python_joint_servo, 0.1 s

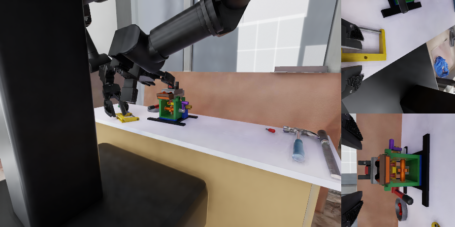R joints -15 -28 101 -99 148 20 86, 230 -12 162, 90 5 -44, -7 100 -2, 81. L joints -43 51 -112 -65 8 -38 -24, 152 195 26, -26 -65 -71, -91 41 -4, 33. Camera -368 -459 231, 80 55 -25, 57 -82 0
right.servo_j([-0.259, -0.486, 1.764, -1.725, 2.588, 0.343, 1.493])
right.gripper.move(0.081)
left.servo_j([-0.758, 0.894, -1.962, -1.141, 0.133, -0.660, -0.425])
left.gripper.move(0.033)

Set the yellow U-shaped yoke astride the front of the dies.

left.servo_j([-0.750, 0.879, -1.961, -1.132, 0.132, -0.655, -0.417])
